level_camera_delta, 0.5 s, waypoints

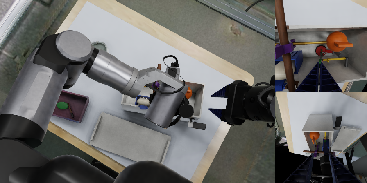R 227 874 141, -38 91 16, -19 9 -98, 39. L 111 993 158, 15 97 18, 98 -12 -19, 6. Camera 1125, 0 98 20, 100 0 0

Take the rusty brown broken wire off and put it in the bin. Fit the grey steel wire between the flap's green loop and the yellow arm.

R500500500500500500501 L501494499499499491494
